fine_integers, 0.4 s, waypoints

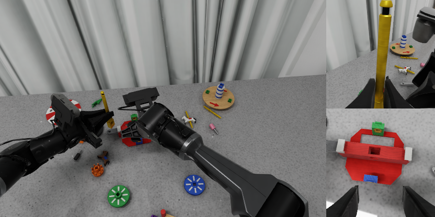R 410 -17 102, 50 15 -85, 26 -96 -2, 47. L 419 85 172, 64 -75 -16, -76 -64 -1, 8. Camera 2 -30 654, 66 -7 -75, -10 -99 0
40990,-1739,10228,-29136,-3809,-8175,4662,41944,8456,17216,18613,-8746,15835,834

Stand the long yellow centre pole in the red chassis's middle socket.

40824,223,6383,-30030,-1913,-7862,4560,42099,9948,17806,19009,-8590,15712,0
